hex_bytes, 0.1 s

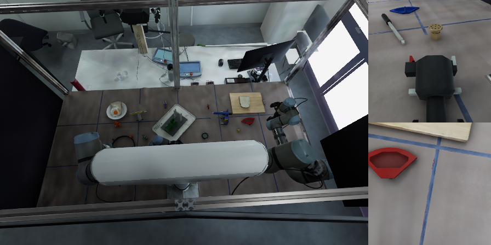R 771 1458 679, 2 100 -6, 97 -1 23, 87. L 8 1609 456, 75 65 -14, -18 0 -98, 49. Camera 1651, 0 91 42, 100 0 0

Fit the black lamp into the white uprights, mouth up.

8008008008008008000007FE801812800800800731
